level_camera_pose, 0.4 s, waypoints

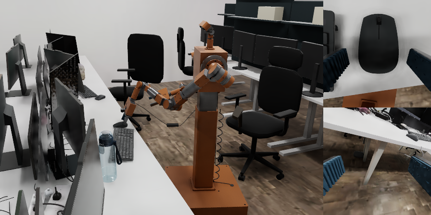R -88 809 2365, -93 36 -5, -17 -31 93, 88. L -271 822 1976, -40 91 -10, -20 2 98, 82. Base. Camera 867, 0 34 94, 100 0 0
R478702841407536495483469593088 L432706744460591490480502598082 B500500500

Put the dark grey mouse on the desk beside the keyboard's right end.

L434700745460591490480502598082
